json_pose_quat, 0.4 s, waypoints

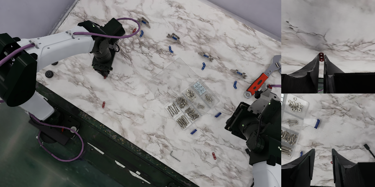R 330 -273 124, 46 5 -89, 10 -100 0, 30. L 265 235 26, -2 -1 -100, 30 -95 0, 8. Camera 149 -12 770, 15 10 -98, 52 -85 -1
{"right": {"position": [0.330, -0.273, 0.124], "rotation": [0.013, -0.971, -0.047, -0.235], "gripper": 0.030}, "left": {"position": [0.265, 0.235, 0.026], "rotation": [0.003, 0.988, 0.154, -0.012], "gripper": 0.008}}

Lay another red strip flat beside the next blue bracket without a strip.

{"left": {"position": [0.269, 0.236, 0.034], "rotation": [0.000, 0.988, 0.154, -0.004], "gripper": 0.000}}
